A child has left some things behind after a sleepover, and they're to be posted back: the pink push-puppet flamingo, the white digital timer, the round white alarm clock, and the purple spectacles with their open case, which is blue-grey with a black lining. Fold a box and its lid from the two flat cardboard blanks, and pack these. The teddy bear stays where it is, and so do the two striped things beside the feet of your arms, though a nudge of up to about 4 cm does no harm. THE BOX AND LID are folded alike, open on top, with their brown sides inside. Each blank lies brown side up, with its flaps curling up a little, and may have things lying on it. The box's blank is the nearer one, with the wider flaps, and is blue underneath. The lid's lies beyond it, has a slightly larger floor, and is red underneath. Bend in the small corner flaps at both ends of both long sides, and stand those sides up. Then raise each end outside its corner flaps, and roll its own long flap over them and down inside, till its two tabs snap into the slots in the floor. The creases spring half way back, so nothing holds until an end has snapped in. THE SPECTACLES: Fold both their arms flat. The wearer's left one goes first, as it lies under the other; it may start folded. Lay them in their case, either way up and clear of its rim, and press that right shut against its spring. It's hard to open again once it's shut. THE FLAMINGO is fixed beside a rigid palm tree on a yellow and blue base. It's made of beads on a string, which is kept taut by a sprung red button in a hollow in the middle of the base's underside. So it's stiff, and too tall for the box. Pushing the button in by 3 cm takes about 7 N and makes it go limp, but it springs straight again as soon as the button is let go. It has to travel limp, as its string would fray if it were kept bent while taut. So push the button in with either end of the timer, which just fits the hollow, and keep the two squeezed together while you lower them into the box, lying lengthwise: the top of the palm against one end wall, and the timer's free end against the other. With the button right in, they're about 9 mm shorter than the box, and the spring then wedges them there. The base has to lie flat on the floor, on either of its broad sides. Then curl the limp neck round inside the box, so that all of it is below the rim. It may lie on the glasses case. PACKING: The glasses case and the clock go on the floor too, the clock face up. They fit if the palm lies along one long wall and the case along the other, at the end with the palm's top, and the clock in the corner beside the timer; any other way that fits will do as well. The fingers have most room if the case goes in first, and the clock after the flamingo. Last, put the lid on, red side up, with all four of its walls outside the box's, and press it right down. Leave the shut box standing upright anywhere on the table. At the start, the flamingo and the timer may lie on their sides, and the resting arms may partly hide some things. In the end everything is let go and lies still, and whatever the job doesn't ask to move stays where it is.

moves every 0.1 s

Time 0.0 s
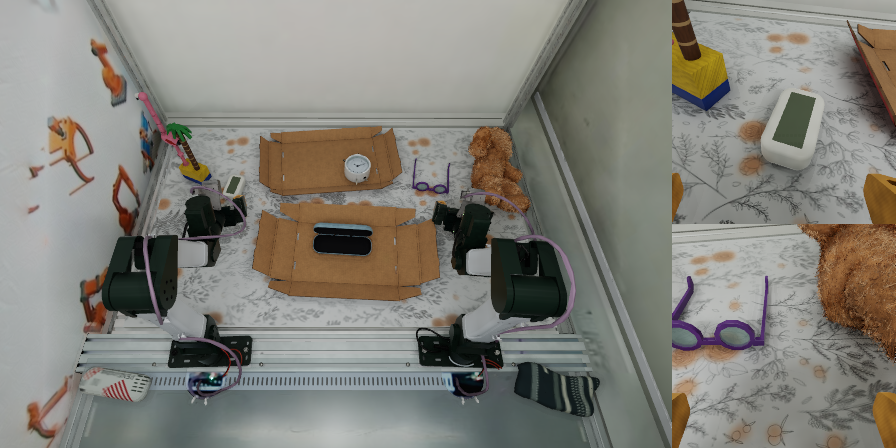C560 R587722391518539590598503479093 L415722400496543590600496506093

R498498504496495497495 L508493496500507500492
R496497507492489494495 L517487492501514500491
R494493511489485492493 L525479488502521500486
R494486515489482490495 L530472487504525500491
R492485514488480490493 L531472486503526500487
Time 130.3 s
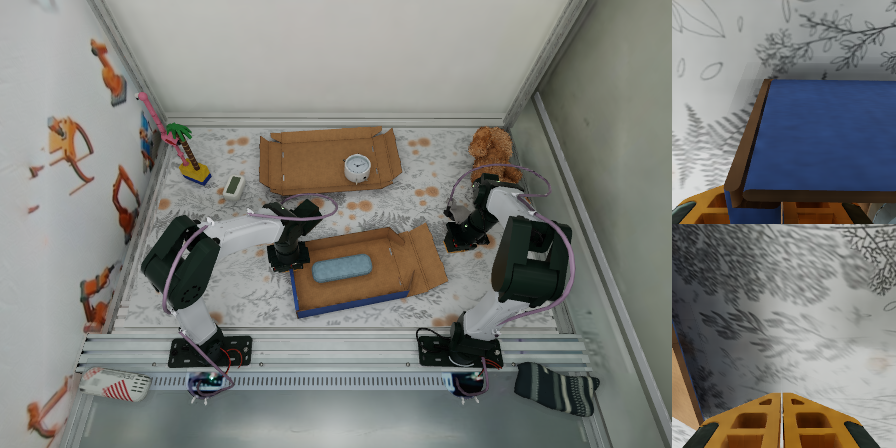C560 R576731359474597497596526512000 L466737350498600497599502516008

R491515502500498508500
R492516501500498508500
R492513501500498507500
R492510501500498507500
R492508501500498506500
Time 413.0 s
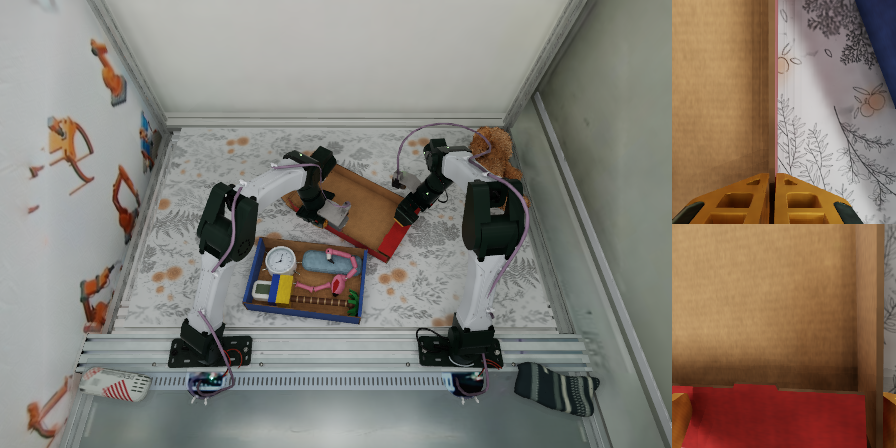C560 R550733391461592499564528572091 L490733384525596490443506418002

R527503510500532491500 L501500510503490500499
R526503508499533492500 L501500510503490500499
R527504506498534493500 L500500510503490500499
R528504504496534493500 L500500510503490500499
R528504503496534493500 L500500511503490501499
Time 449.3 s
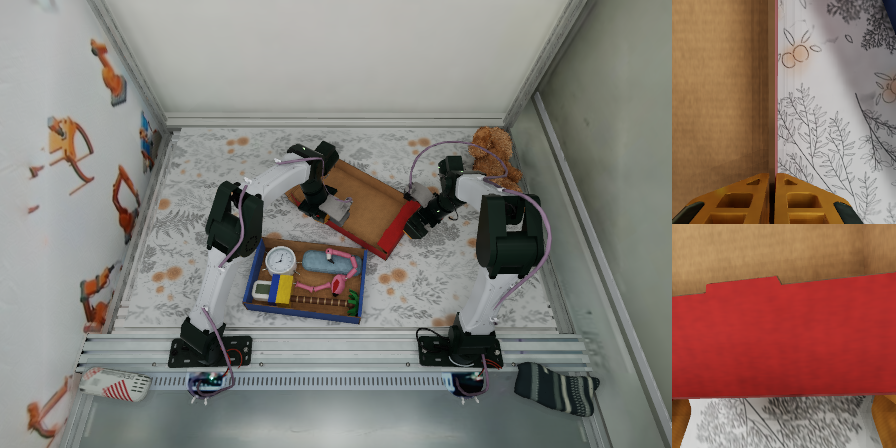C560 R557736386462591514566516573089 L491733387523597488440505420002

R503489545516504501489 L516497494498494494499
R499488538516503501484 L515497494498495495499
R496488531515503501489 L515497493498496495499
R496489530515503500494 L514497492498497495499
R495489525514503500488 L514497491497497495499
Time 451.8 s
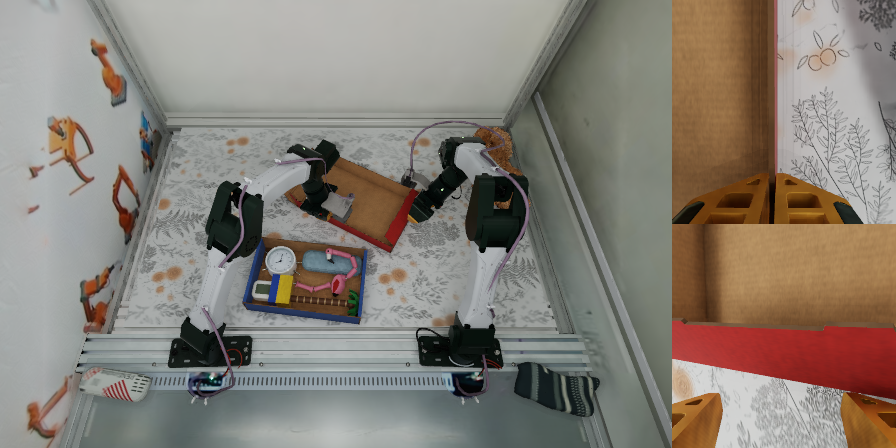C560 R553728386447583481546547575060 L492733389525597492447506415002

R505511523507502502500 L510498486497504496499
R505511523507502502500 L510498486497504496499
R505511523507502502500 L510498486497504496499
R505511523507502502500 L510498486497504496499
R505511523507502502500 L510498486497504496499
R505511522507501501500 L510498486497504496499
R504511521508501500500 L510498486497504496499
R503510519508500499500 L510498486497504496499
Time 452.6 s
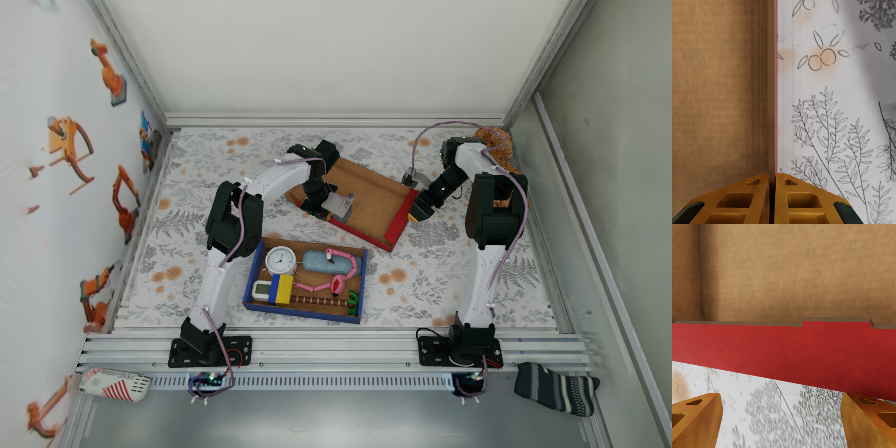C560 R553729388445581481546549574060 L492733389525597492447506415002

R503506517508500499500 L510498486497504496499
R503506517508500499500 L510498486497504496499
R503506517508500499500 L510498486497504496499
R503506517508500499500 L510498486497504496499
R503506517508500499500 L510498486497504496499
R503506517508500499500 L510498486497504496499
R502505516508500499500 L510498486497504496499
R502503514507500499500 L510498486497504496499
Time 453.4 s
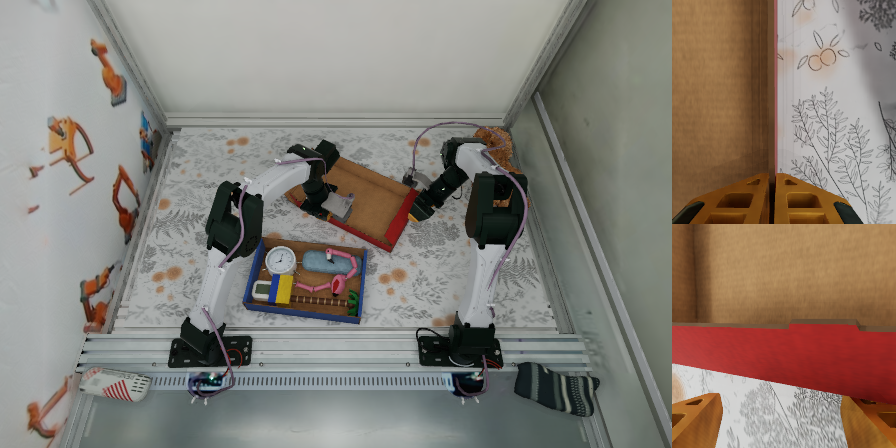C560 R554730388444581482547549574060 L492733389525596492447506415002

R502503513507500499500 L510498486497504496499
R502503512507500499500 L510498486497504496499
R495501510503504500500 L510497487497504496499
R488500508499507501500 L511497488497504496499
R487499512496511503500 L511497488497503496499
R487497516493514504500 L511497488497504496499
R487498517495518504500 L511497488498504496499
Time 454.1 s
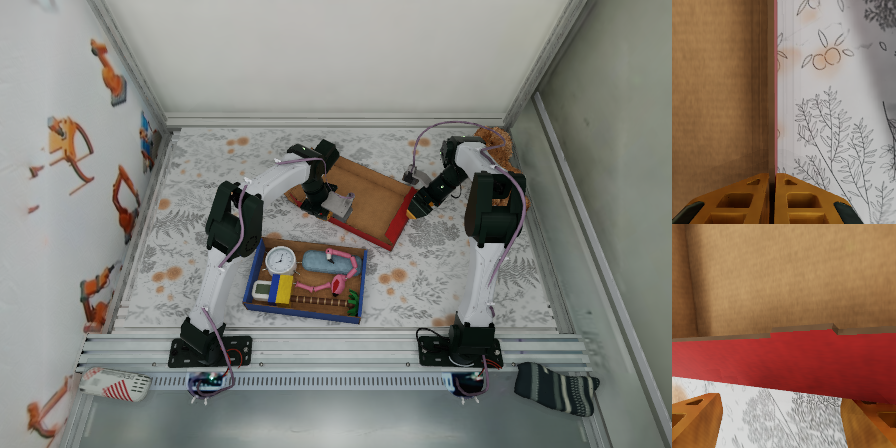C560 R553730390443580483554552566060 L492733390525596493448507415002

R486497515496521503500 L511497488498504496499
R486496512498524503500 L511497486497505496499
R487495511499525502500 L511497485497505496499
R488493510506518497500 L511497485497505496499
R489494511511511491500 L511497485497505496499
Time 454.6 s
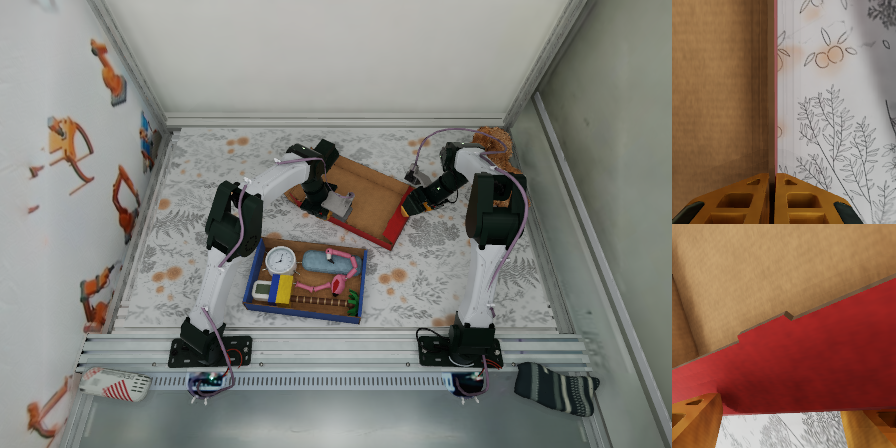C560 R551733391440580490568557547060 L492733390525596493448507415002

R491494510512506491500 L511497485497505496499
R492496509513503488495 L511497485497505496499
R492499508514501487495 L511497485497505496499
R493499508513500488500 L511497485497505496499
R493503508514499486500 L511497485497505496499
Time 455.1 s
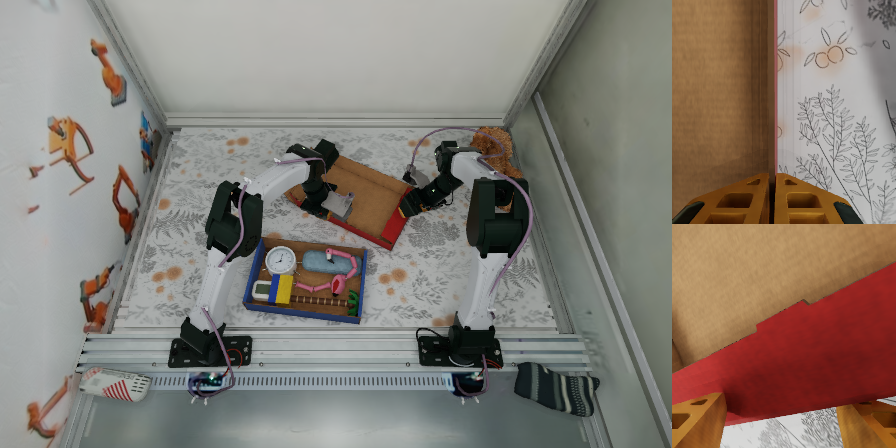C560 R551733391450586498576545546056 L492733390525596493448507415002

R493506507514499485500 L511497484497505496499
R493507506513498486500 L511497485497505496499
R493506507510498489500 L511497485497505496499
R493505506508498493500 L511497485497505496499
R493504506508498495500 L511497485497505496499
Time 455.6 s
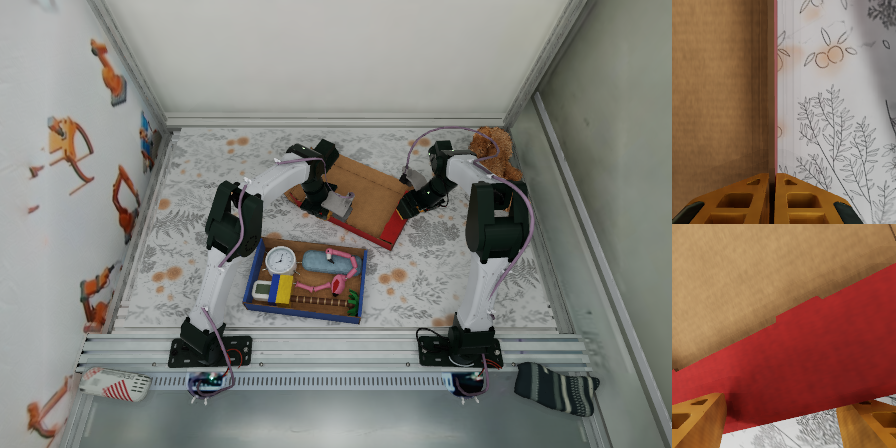C560 R551733391458591503580536548056 L492733390525596493448507415002

R493504506508498495500 L511497484497505496499
R494504506508498495500 L511497485497505496499
R493504506507498495500 L510497485497505496499
R493504506507497496500 L511497485497505496499
R494504506507497496500 L511497484497505496499
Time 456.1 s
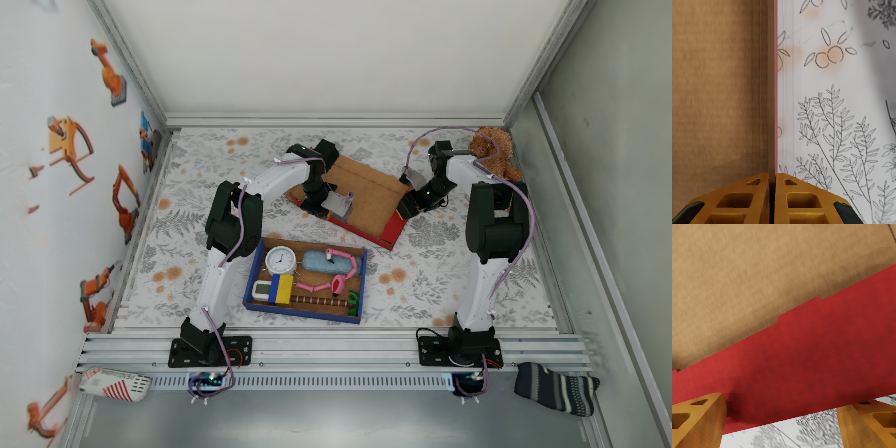C560 R551733391458591503580535548056 L492733390525596493448507415002

R493504506507497496500 L511497485497505496499
R493504506507497496500 L511497485497505496499
R494504506507498496500 L511497485497505496499
R496502505505493500500 L509498485496505497499
R498500503503488504500 L508498485495505498499
R500497503501483508500 L507498486495504499499
R501495502499480511500 L506498487495504499499
R501493502498480514504 L505499487494504500499
R500491500498480515500 L503499487493504501499
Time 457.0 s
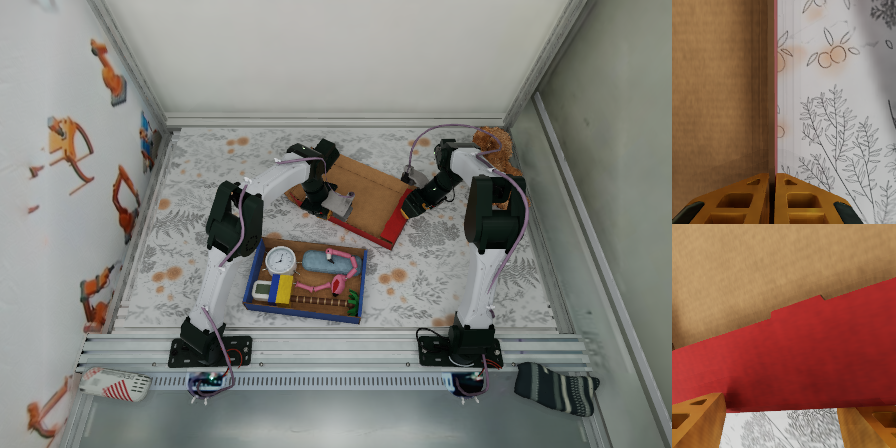C560 R553733392449586491567546559057 L492733391525596493448507415002

R505492495503482510506 L502499487493504502499
R510493490509483506500 L500500487492503503499
R515494486513485502506 L498500487492503504499
R520495483514486499500 L497500487492503504499
R524491485517488496506 L495500487492502505499
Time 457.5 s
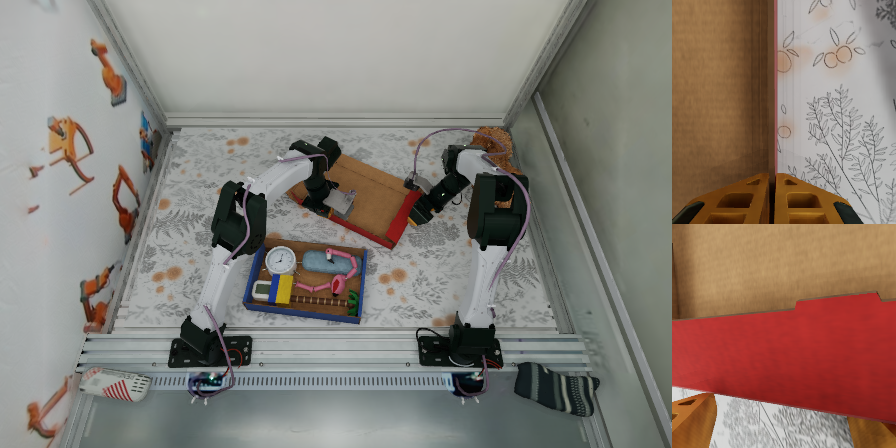C560 R555735388444582487550546573066 L493733392524597490447504415002

R528489488519488495500 L494501488492502505499
R533493493523490493510 L494501488493501505499
R538498497525492491508 L493501487493501505499
R541502499527494490512 L493501487494501504499
R542503502528495489508 L493501487494501504499
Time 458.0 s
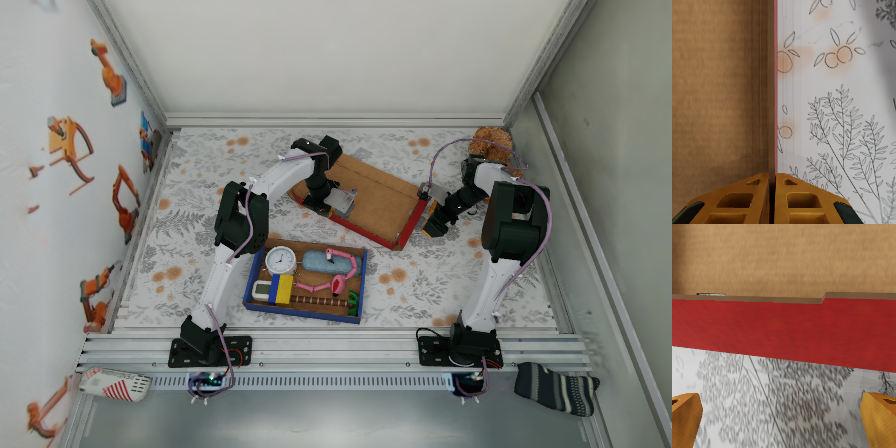C560 R565735384445584502543526586082 L493733392523597489447503415002

R533501512522491490506 L493501487494501504499
R524499522516486491500 L493501487494501504499
R517498529511482491500 L493501487494501504499
R514502527506480492500 L493501487494501504499
R511508515500480493500 L493501487494501504499
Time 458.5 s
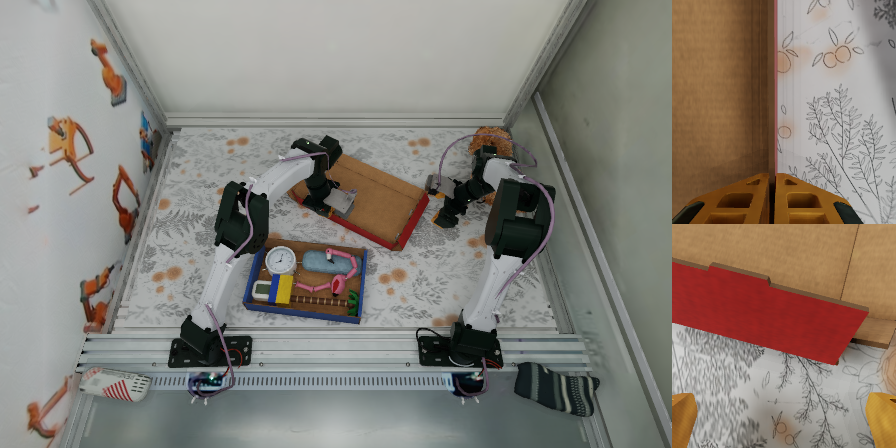C560 R571733397448584512528503596086 L493733392523597488446502416002

R510509508497479493500 L493501487494500504499
R509507505496480494506 L494501488495500504499
R509506503495481494506 L495501490495499503499
R507505496494485494500 L495501491496499503499
R501505489493484494500 L496501492496499503499
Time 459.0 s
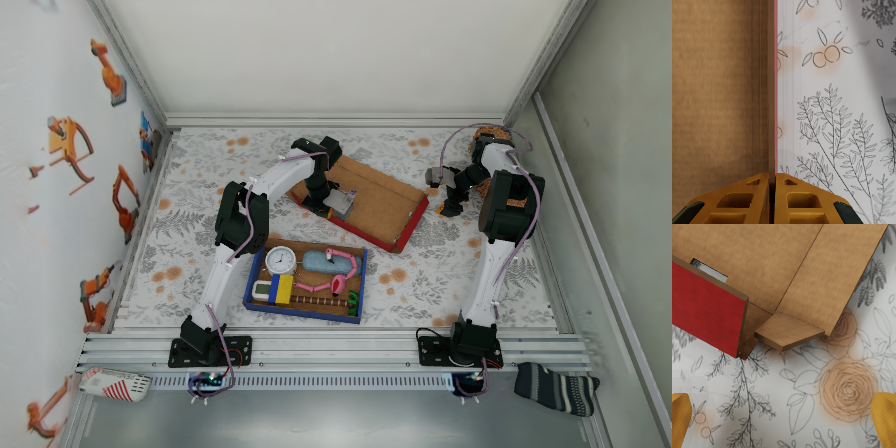C560 R573735406448585506508498600091 L492733391522597486445500416002

R497504485492484494500 L496501492496499503499
R497504484492487494500 L496501492496499503499
R497504484492487494500 L496501492497499503499
R499504483492487494500 L496501492497499503499
R500504485493488494500 L496501492497499503499
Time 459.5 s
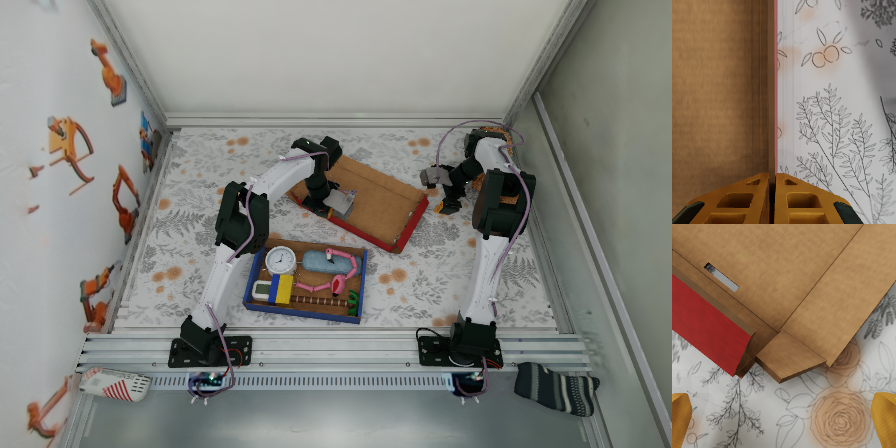C560 R570735407448585497489497599091 L492733391521597486445500416002

R499505485492487494500 L496501492497499503499
R499505485492486493500 L496501492497499503499
R500504485492488493500 L496501492497499503499
R502504482492492494500 L496501492497499503499
R505503481491495494500 L496501493497499502499
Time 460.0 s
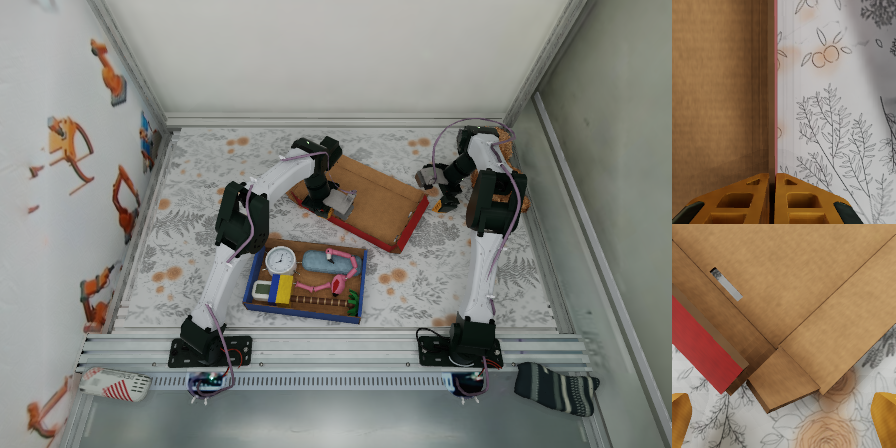C560 R567735408450586490476497597091 L492733391521597486445500416002

R507503483492498494500 L496501493497499502499
R507503484492499494500 L496501493497499502499
R507504484492499494500 L496501493497499502499
R507504484492499494500 L496501493497499502499
R507504484492499494500 L496501493497499502499
R507504485492499494500 L496501493497499502499
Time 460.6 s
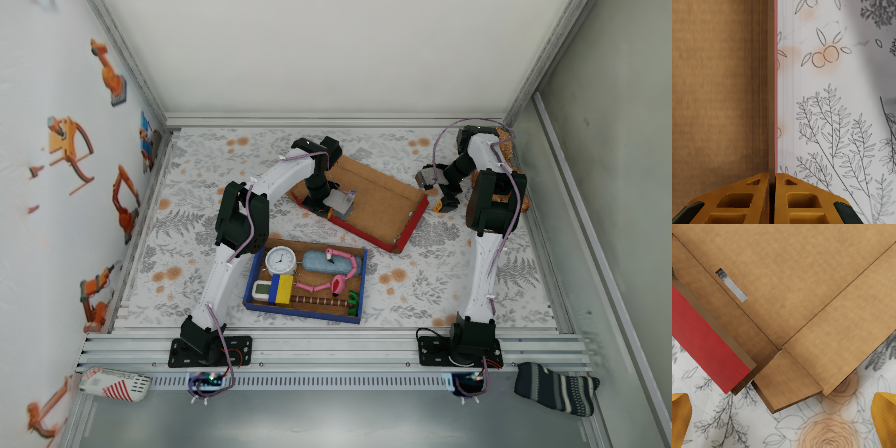C560 R567735407450586489475498597091 L492733391521597486445500416002

R507504485492500494500 L496501493497499502499
R506504487493500494500 L496501493497499502499
R505503489494500495500 L496501493497499502499
R505503489495500495500 L496501493497499502499
R505503489495500495500 L496501493497499502499
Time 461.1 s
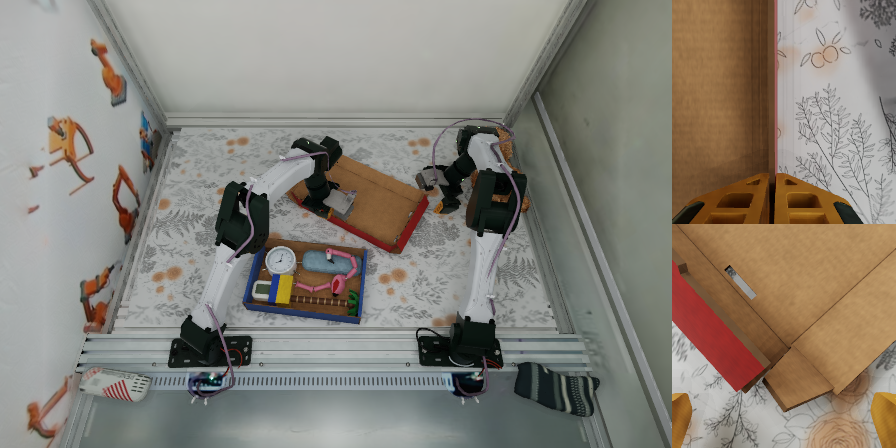C560 R568736406451586487474500597091 L492733391521597486445500416002

R505503490495500495500 L496501493497499502499
R504503490495500496500 L496501493497499502499
R504502490495500496500 L496501493497499502499
R504503490495500496500 L496501493497499502499
R504503490495500496500 L496501494497499502499
R504503490495500496500 L497501495
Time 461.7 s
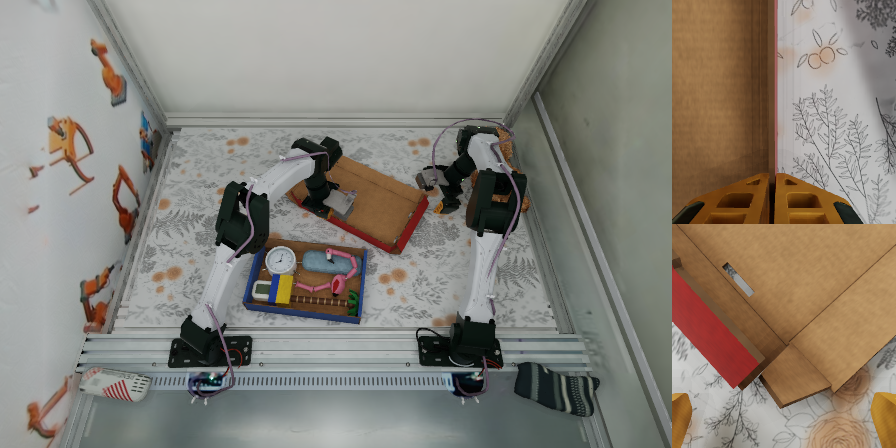C560 R568736406451587487474500597091 L492733390521597485445499416002

R504502490495500496500 L497500495
R504503490495500496500 L497501495
R503502490495500496500
R503502491495500497500 L499500503
R503502491495500497500 L499500503
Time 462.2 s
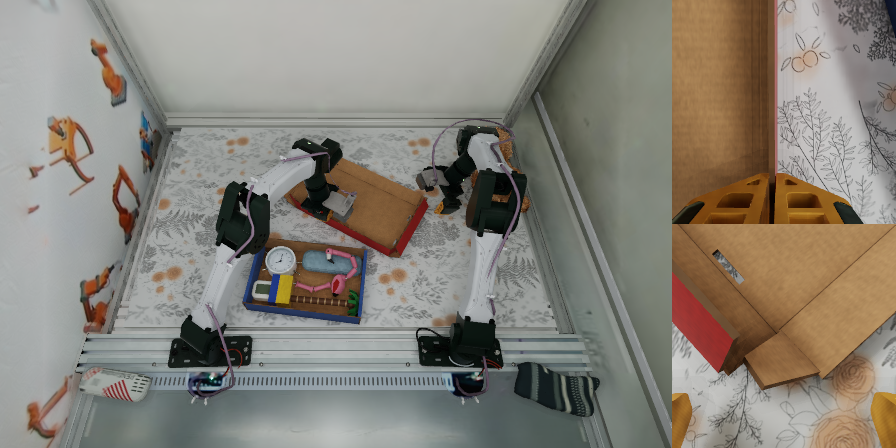C560 R568736406452587486474501597091 L491733388519597482445496416002

R502502491496500497500 L499501503
R502502492496500497500 L499500503
R502502493496500497500 L499500503
R498502493496500497500 L499501504
R493502493495499497500 L500501504
R489502493494499497500 L500500504500499501499
R488502493494500497500 L500500504
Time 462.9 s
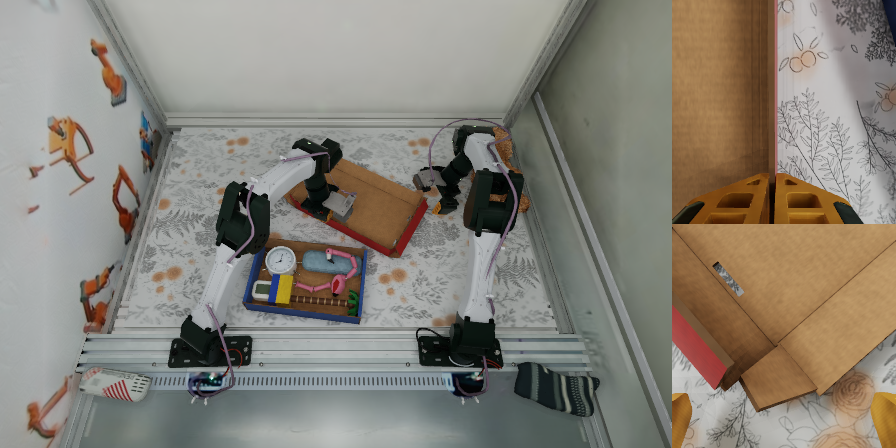C560 R565736405453587484472502596091 L491733388519596481445494416002

R492502491494501497500 L501500506
R496501489495502497500 L503500509503499499499
R498501487495502497500 L504499511504499498499
R498500485495502498500 L504499512504499498499
R496495485497501499500 L507499514506499497499
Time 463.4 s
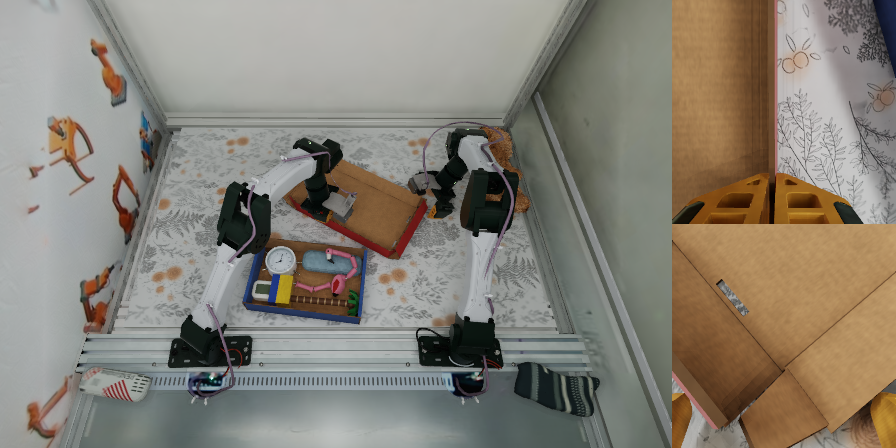C560 R562739402453586479472508596091 L491733387518596480445492417002

R495489486 L509498517507499496499
R494485489502501500500 L510498519508499495499
R493484488 L511497521509499494499
R492483489502501501500 L513497524510499493499
R492482489 L513497525510499493499
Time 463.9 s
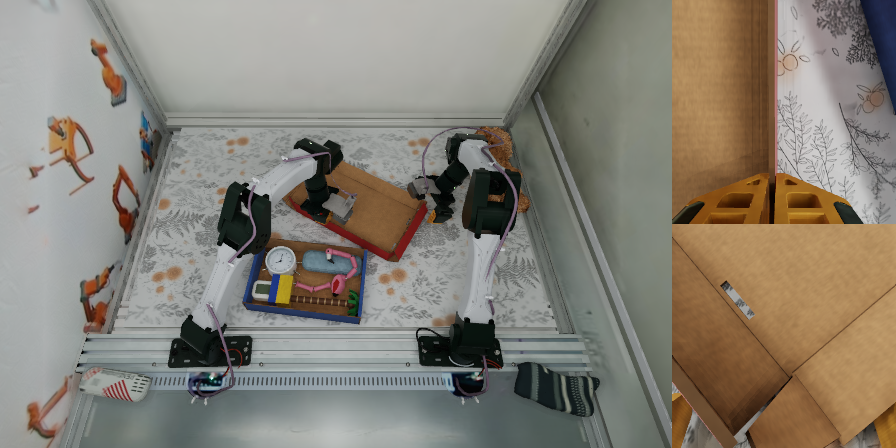C560 R562739399453586480472507596091 L491733386516596478444490417002

R490482488502500502500 L515496527511498492499
R489481487502500502500 L516496529512498492499
R489481487501500503500 L517496530512498491499
R489481489 L517496531513497491499
R489481491 L517496531513497491499
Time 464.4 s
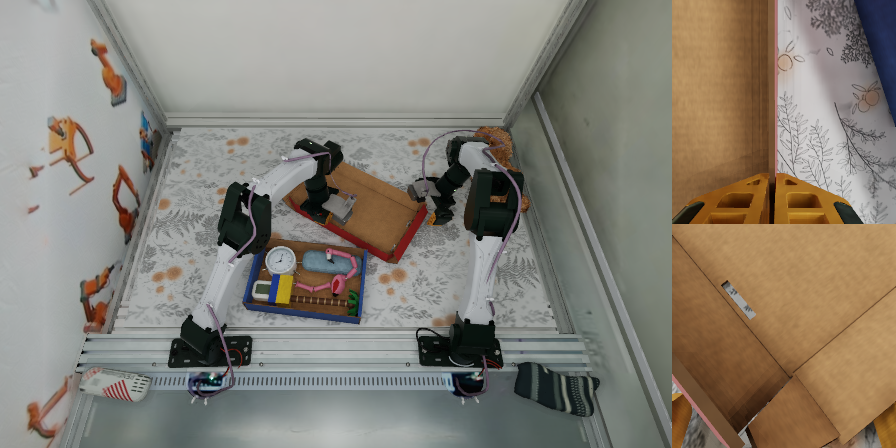C560 R562739398453586481473506596091 L490733385516596477444490418002

R489481491 L517496531513497491499
R489481491 L517496531513497491499
R489481491 L517496531513497491499
R489481491 L517496531513497491499
R489481491 L516496530512497492499
R490483492 L516496530512497492499
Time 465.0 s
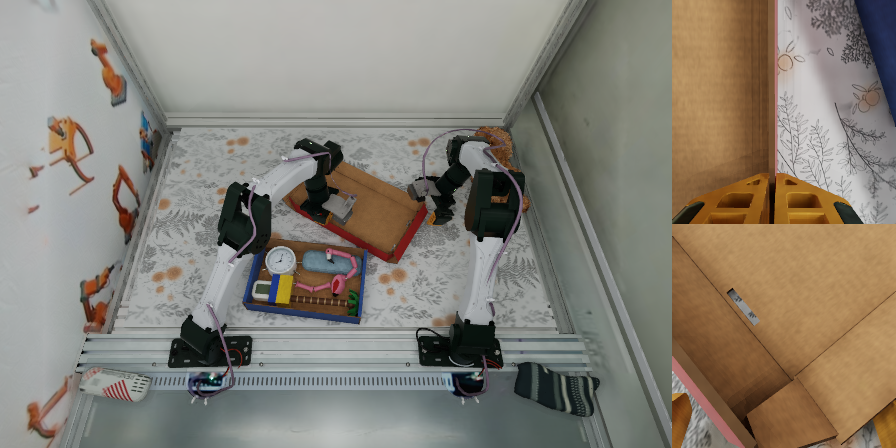C560 R561737397452586483473504596091 L490733385516596477444490418002

R491488493 L516496529512497492499
R494494494 L515496528512498492499
R496498494497500501500 L515496528512498492499
R497499494 L515496528512498492499
R497499494 L515496528512498492499
R497499494 L515496528512498492499
R497499494 L515496528512498492499
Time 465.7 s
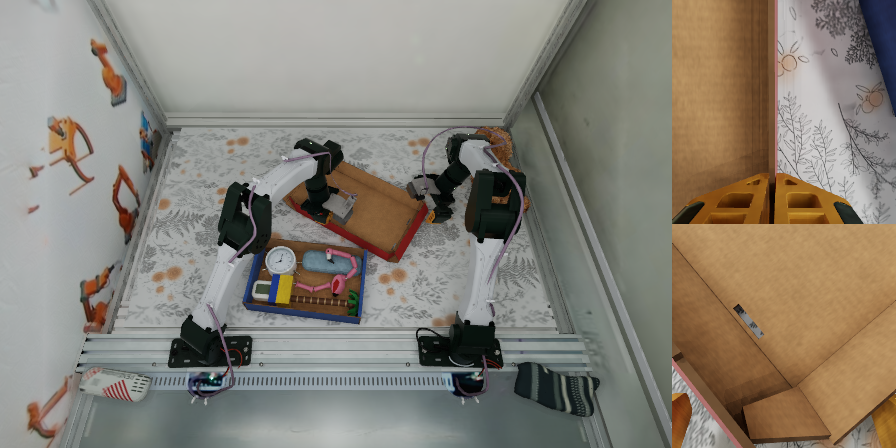C560 R560735397452586484472503596091 L491733385516596478444490418002

R497499494 L515496527511498492499
R497499494 L515496527511498492499
R498499494 L515496526511498492499
R499499495 L513496524510499493499
R500500497 L513496523510499493499
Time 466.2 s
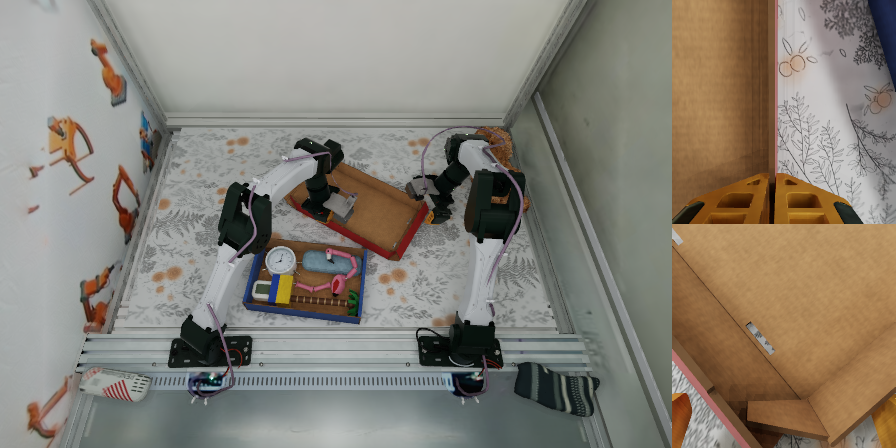C560 R559734396451585482472504596091 L491733386517596479444492417002

R501501498 L513496523510499493499
R502501498 L513496522510499493499
R502501499 L513496523510499493499
R502501499 L513496523510499493499
R502501499 L513496523510499493499
R495498493498505498500 L514495523513499491499
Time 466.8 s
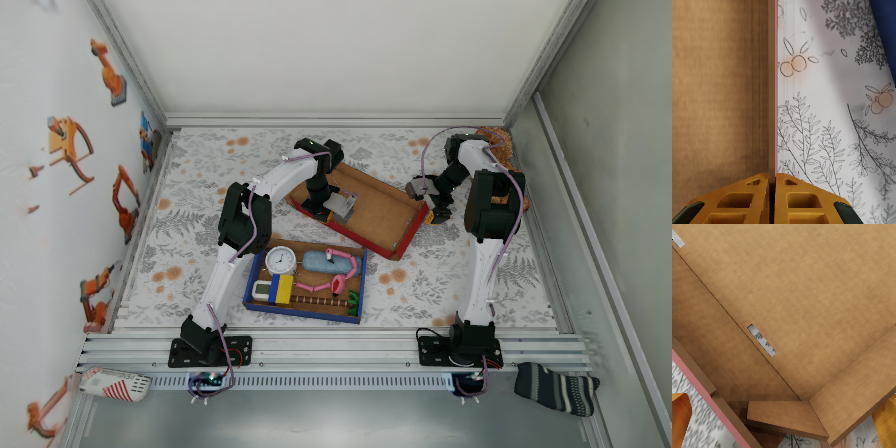C560 R558734396450585482473505596091 L491733387517596479445492417002

R489496488498508498500 L515493524516499489499
R487495488498509497500 L516493524518499488499
R490497495498511497500 L516493524517499488499
R492502500497512497500 L517493524514499489499
R492505502497513498500 L518493524513499490499
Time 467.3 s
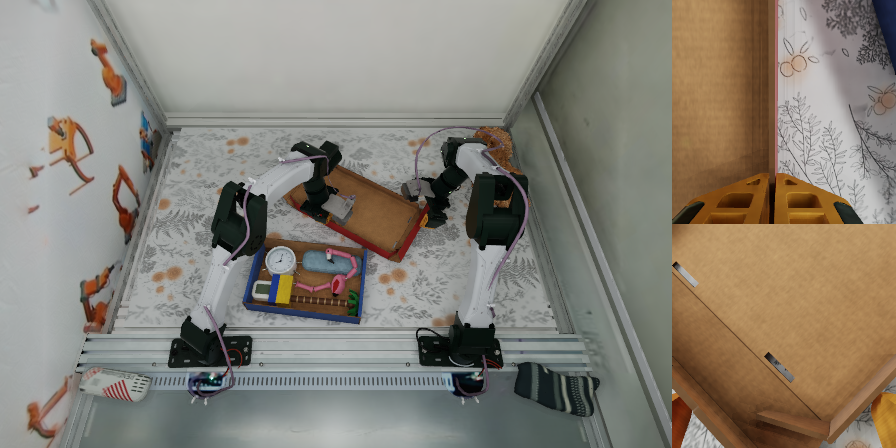C560 R555732392451586485484508598092 L491733386520597484444497417002

R491506502496514499500 L518493523512499490499
R490505502496515499500 L519493523512499490499
R489504502497515499500 L520492522512499489499
R488504503497515499500 L520492522512500489499
R488504503498515499500 L521492521512500489499
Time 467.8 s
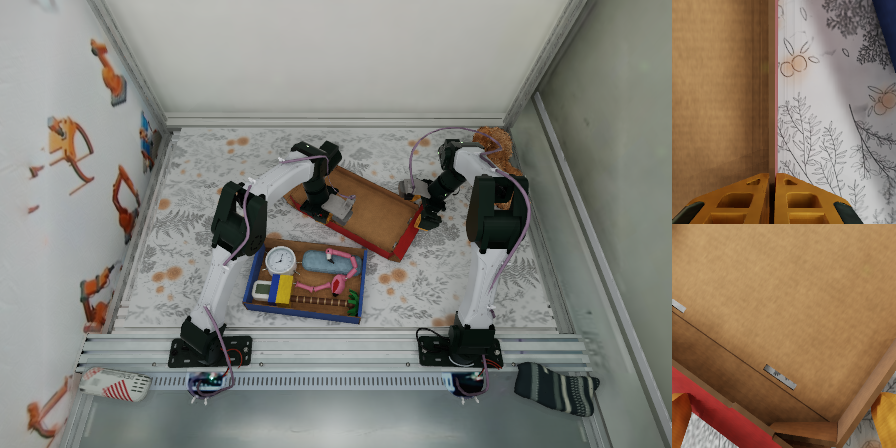C560 R554732392451587490502513599092 L491733386520597484444498417002

R488505503498516499500 L522492521511500489499
R487506503499516499500 L522492520511500489499
R487507503500516499500 L522492520511500488499
R487509503500516499500 L523492520511500488499
R489509503500512499500 L523492520511500488499
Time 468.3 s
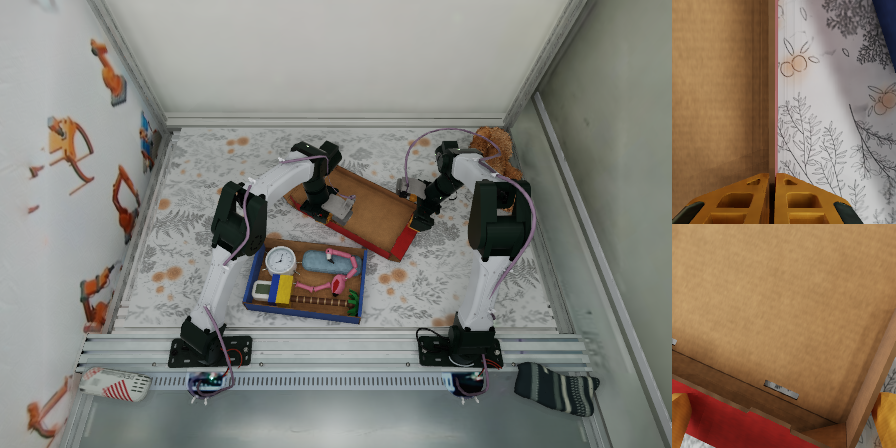C560 R552732391453588499521512597092 L491733386520597484444498417002

R491509503499507500500 L523492520511500488499
R492510503499503501500 L523492520511500488499
R492510503 L523492520511500488499
R493510503 L523492520511500488499
R493510503 L523492519511500488499
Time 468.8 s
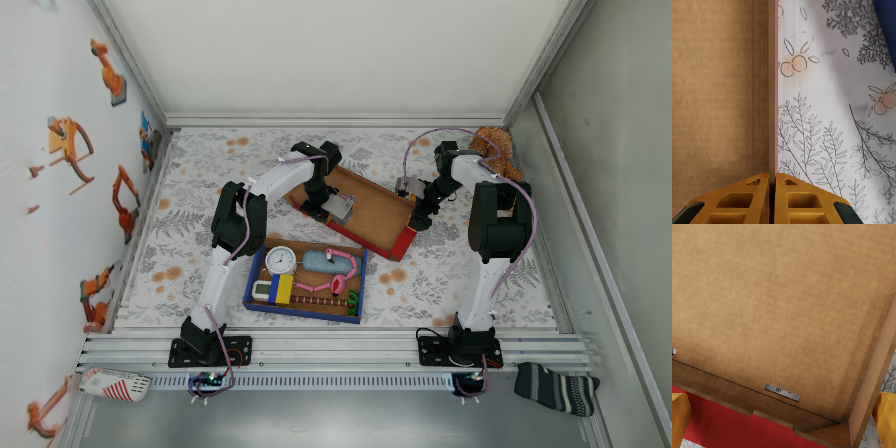C560 R551732392453588501526513596092 L491733386520597484444498417002

R493510503 L523492520511500488499
R493510503 L523492520511500488499
R497508502497496502500 L521492520510500489499
R501505502494493502500 L520493522510499490499
R503502501491489503500 L518493523510499491499
R505502500489486504500 L517493524510499492499
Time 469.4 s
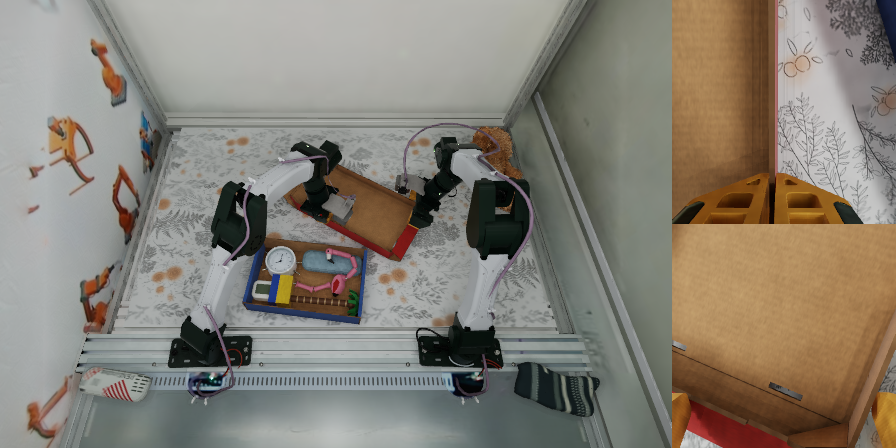C560 R552730392453588495521517596092 L492733387521597484445499417002

R508503497488485505500 L515494524509499493499
R509503493487484506500 L513494523508499494499
R508505491490482506500 L511494521508499495499
R507508490493480505500 L510495518507499495499
R508510489495478504500 L509495516507499495499
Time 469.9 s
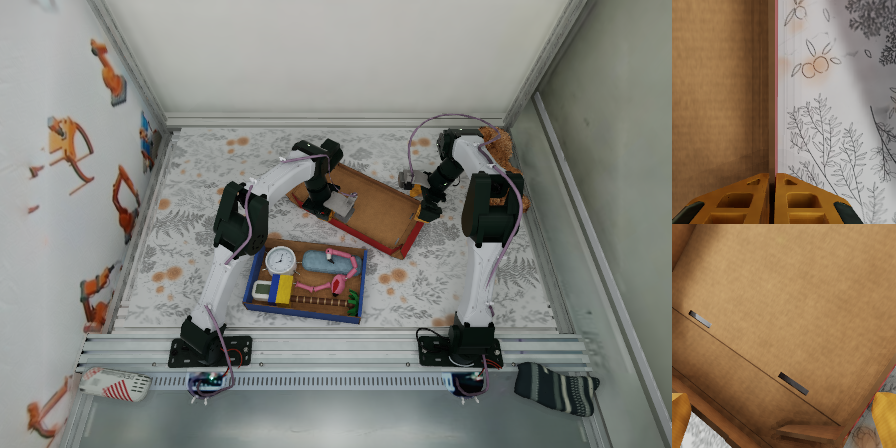C560 R554727393452586481501522597092 L493733389522597486445500417002

R509511491497477503500 L509494516507499495499
R511513493498477502500 L509495516507499495499
R512514494498477502500 L509494516507499495499
R513519499505482502500 L506495512505500496499
R515522506513488502500 L501497503
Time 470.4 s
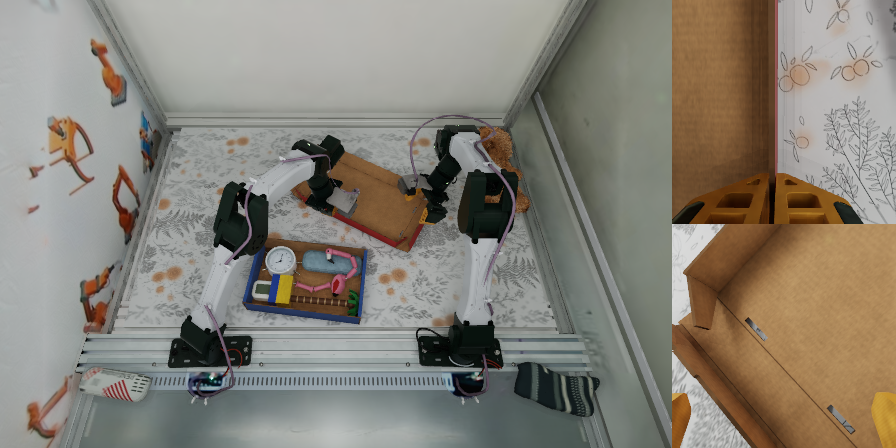C560 R553728388453582467476524594092 L496732393527596493447509416002

R516524506517492502500 L499498500
R515519516524495503500 L499498498
R514509528526497502500 L499499498
R515505533523499500500 L499499497
R516506532518500499500 L498499498
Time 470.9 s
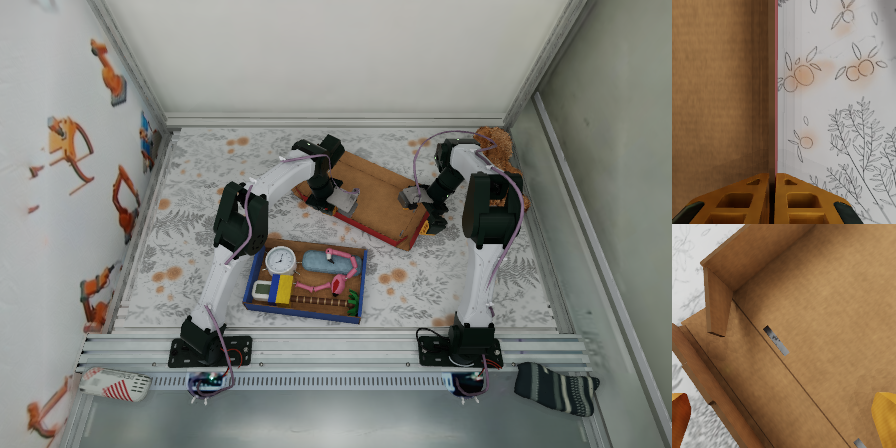C560 R552731385451582472468513594092 L496732394527596494447509416002

R516508526513501498500 L498498498
R517508524511502497500 L498499497
R517507523511502497500 L498498497
R517507522510502497500 L498499497
R517507522510502497500 L498499497
R517507522510502497500 L498499497
R517507522510502497500 L498499497
R517507522510502497500 L498499497
R517507522510502497500 L498499497
R517507522510502497500 L499499497
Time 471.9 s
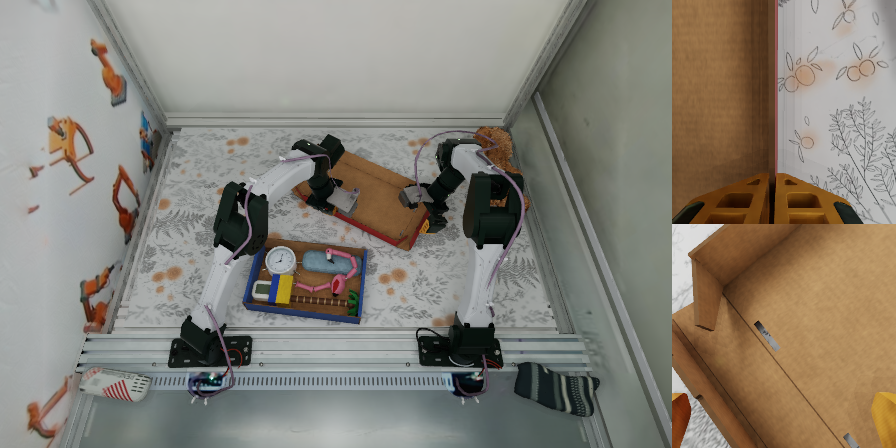C560 R553731386450583475468510594092 L496732394527596494447510416002

R515507520509502497500 L499499497
R510506516508500497500 L498499497
R505505511506499497500 L498499496
R504504508504499497500 L498499496
R504504507503499497500 L498500496
